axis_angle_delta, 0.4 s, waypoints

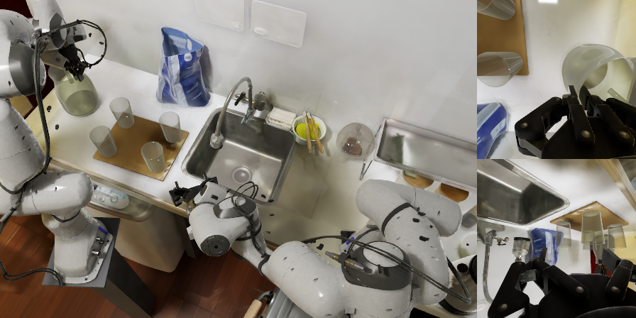R 151 119 165, 80 32 -50, -37 93 0, 89. L 559 584 189, -1 0 -100, 34 94 -1, 15. Camera -428 -56 1222, 53 2 -85, 4 -100 0

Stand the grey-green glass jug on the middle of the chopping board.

right position: 0.0 0.0 0.0; rotation: -0.42 0.17 0.89 0.1
left position: -0.1 0.0 2.2; rotation: 0.31 -0.95 0.08 0.7; gripper: 0.0
